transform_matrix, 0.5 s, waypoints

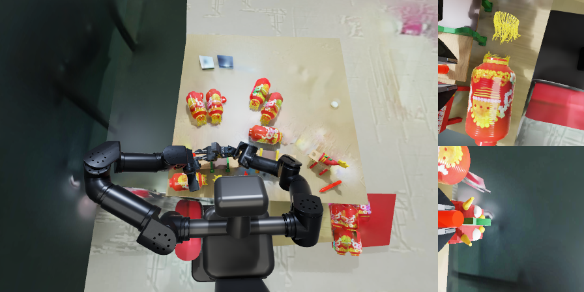R 375 183 165, 0 97 -25, 100 0 0, 19. L 270 186 240, 0 0 -100, -18 98 0, 25. Camera 32 51 1326, 32 0 -95, -3 -100 -1
right matrix: -0.004 1.000 0.003 0.375 0.246 -0.002 0.969 0.183 0.969 0.005 -0.246 0.165; gripper: 0.019
left matrix: -0.983 -0.184 0.002 0.270 -0.184 0.983 -0.001 0.186 -0.002 -0.002 -1.000 0.240; gripper: 0.025

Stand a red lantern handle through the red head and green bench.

right matrix: -0.003 1.000 0.000 0.374 0.250 0.001 0.968 0.183 0.968 0.003 -0.250 0.151; gripper: 0.000
left matrix: -0.983 -0.184 0.001 0.271 -0.184 0.983 0.001 0.186 -0.001 0.000 -1.000 0.240
